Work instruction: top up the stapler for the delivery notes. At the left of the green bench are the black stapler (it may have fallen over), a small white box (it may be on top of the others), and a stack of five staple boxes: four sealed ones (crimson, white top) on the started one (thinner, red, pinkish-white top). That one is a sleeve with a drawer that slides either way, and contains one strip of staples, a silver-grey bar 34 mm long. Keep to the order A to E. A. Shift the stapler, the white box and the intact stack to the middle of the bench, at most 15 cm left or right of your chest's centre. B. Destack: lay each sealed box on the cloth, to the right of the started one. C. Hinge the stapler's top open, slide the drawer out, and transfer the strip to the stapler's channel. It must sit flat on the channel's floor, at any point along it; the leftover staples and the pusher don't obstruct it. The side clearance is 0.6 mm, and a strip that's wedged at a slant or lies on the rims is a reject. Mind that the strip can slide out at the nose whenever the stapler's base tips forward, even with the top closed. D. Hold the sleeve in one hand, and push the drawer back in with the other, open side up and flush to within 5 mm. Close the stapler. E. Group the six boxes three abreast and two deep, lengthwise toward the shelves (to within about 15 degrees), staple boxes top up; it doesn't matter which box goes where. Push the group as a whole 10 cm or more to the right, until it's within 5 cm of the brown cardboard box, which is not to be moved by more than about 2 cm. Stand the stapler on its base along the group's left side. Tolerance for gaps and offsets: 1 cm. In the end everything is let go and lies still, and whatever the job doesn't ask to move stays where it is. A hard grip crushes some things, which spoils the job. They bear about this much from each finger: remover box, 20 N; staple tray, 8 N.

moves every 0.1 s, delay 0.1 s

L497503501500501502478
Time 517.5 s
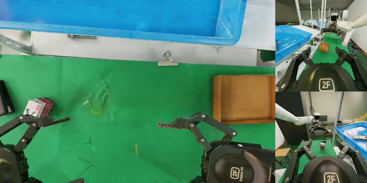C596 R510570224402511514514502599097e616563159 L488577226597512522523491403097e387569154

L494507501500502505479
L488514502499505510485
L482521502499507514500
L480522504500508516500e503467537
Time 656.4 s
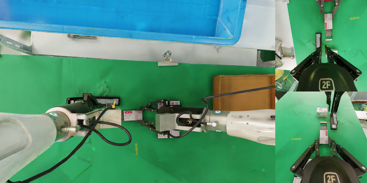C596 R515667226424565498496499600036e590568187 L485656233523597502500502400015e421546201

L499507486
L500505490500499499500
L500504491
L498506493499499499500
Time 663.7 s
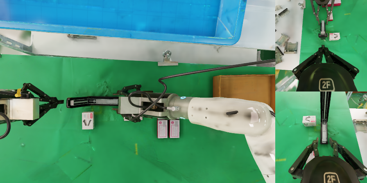C596 R495667239433574502503500600046e583563194 L456648241556583501498502400000e407549193

R501501499500501500484
R501502499500501500484
R501502499500500499488
R501502499499500499492
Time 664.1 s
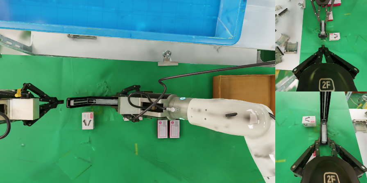C596 R495667239433574502504500600033e584563194 L456648241556583501498502400000e407549193

R501502499500500500492
R501502499500500500492
R501501499 L503497500499501499500
L507493500
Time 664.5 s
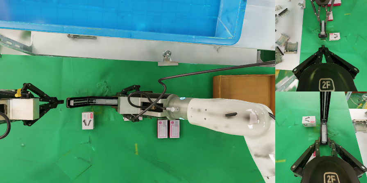C596 R495667239433574502503500600033e584563194 L456648241556583500498502400000e408548194

R501501499 L521486499e496493499
R501501499 L527483499499502499500
L529486499e496493499
L534490498
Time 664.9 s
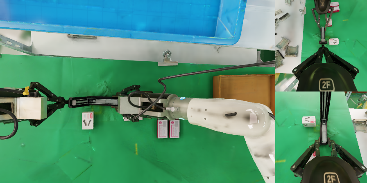C596 R495667239433574502504500600033e584563194 L466643241557582498498499400000e407546194

L522494498
L519501499
L527506499
L522505497
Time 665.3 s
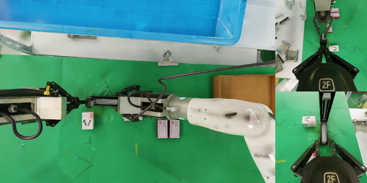C596 R495667239433574502504500600033e584563194 L476642241558582498498500400000e407546194

L519510497
L523516498
L520513497
L514513498
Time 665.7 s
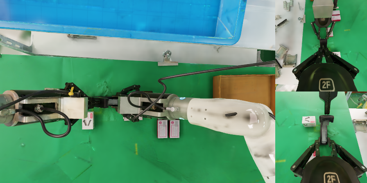C596 R495667239433574502504500600033e584563194 L485645240558581498497500400000e410549195

L512516499
L513516497
L509512498
L506511499
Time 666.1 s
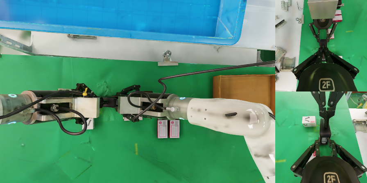C596 R495667239433574502504500600033e584563194 L491651240558581498497500400000e412552196

L504510500
L503509499
L503508499
L503509499
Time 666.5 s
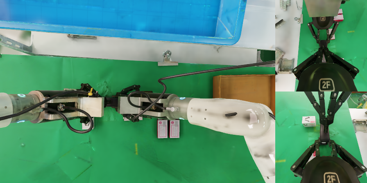C596 R495667239433574502504500600033e584563194 L493654240558581498497500400000e414554196

L502507500
L501506499
L501506499
L500505499
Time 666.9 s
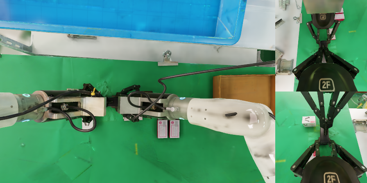C596 R495667239433574502504500600033e584563194 L494656240558581498497500400000e416555196

L500502500
hold
hold
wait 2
R501501500500500500516
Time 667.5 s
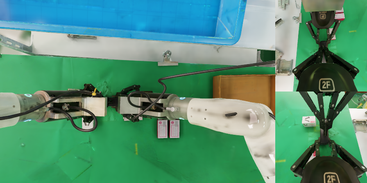C596 R495667239433574502504500600033e584563194 L494657240558582498497500400000e416555196

R501501500500500500516
R498498501500500501512
R498498502
R498497502
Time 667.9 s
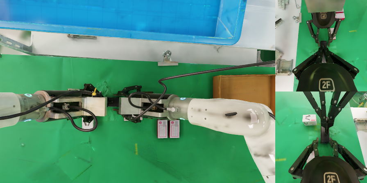C596 R496668238433575502503501600047e583564194 L494657240558582498497500400000e416555196

R498498502
R498498502
R501494501 L497495499
R503489499 L494490499
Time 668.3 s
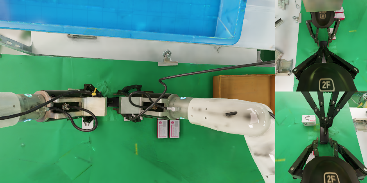C596 R495667238433574501503501600047e585562194 L494656240558582498497500400000e414555195

R509478500500500497500 L482482493501500497540
R514471500500500494500 L473476486500499495540
R513471501502499492500 L468485482499498494540
R512476498501498490500 L470493480500498493540
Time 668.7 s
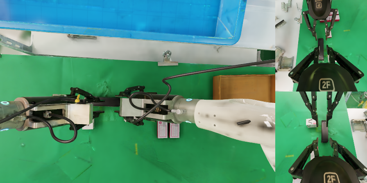C596 R498658237437577501504502600047e589555195 L486650236561579498497501400035e406553191

R510477496501497489500 L470499477499498493535
R507485499501498493500 L482499486499498495522
R512492493501498492500 L484507489499498495508
R521494485499498488500 L481514486500498492500
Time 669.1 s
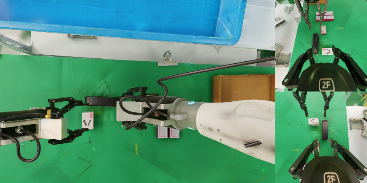C596 R503651235448586500503501600047e590541199 L476649228569573500498502400075e397556181

R518492489501497489500 L479517485498497494500
R520503488501498488500 L488514490499498496500
R522511485500498486500 L496511496500499496500
R515508491500497490500 L498509496499499497500
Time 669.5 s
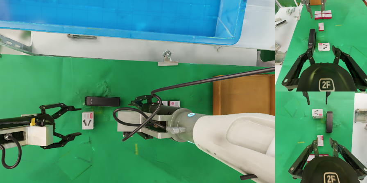C596 R511651229465594499501501600047e587533201 L469656223573568501500501400075e397561178

R508511496501497492500 L501502499
R507515498501499492500 L502499500
R504514497500498493500
R503511500500499495500e488507505
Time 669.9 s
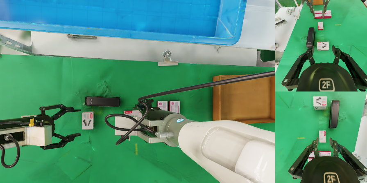C596 R514655227473596499498501600047e582532204 L469657223574567501501500400075e399563179

R504510500500500496500e492508503
R503508499500499497500
R502506500501499497500
R503507499500500497500
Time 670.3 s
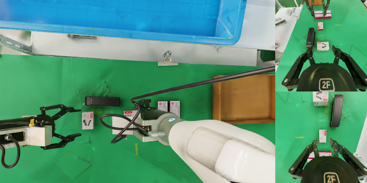C596 R515659227479598499498500600047e577534206 L470657223574567501501500400075e399563179

R502508498500499497500
R503508499500500497500
R502505499
R502502501
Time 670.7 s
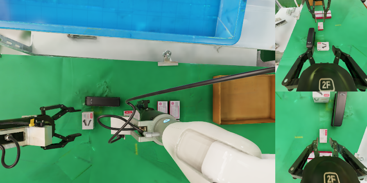C596 R515662226482598499497500600047e575534206 L470657223574567501501500400075e399563179

R502501501
R502500500
hold
hold
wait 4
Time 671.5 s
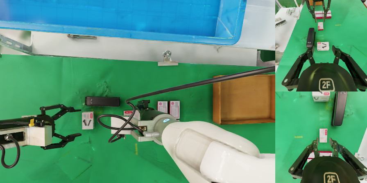C596 R515662226482598499498500600047e574535207 L470657223574567501501500400075e399563179

R497502500
R494505499
R492511498
R492516497
R495514498
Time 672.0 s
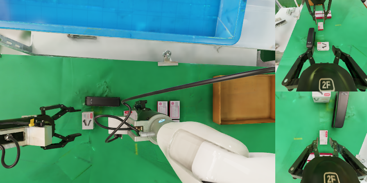C596 R513665226483598499497500600047e572536207 L470657223574567501501500400075e399563179

R498509500
R500505501500499500494
R500502500500499500494e500508499
R499501499500500500488e501507499
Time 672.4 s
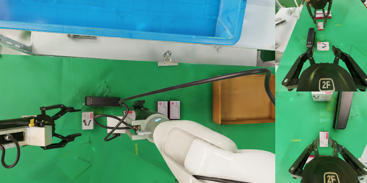C596 R512668226483599499496500600045e571539207 L470657223574567501501500400075e399563179

R499500500500501500488
R499500499500500500488
R499500499500500500490
R499500500500500500494
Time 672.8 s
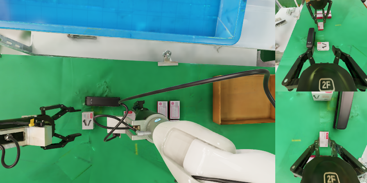C596 R512668226483599499497500600036e571540207 L470657223574567501501500400075e399563179

R500500501500500500494
R500498500500499500494
R500496499500497500504
R500494500500491500500
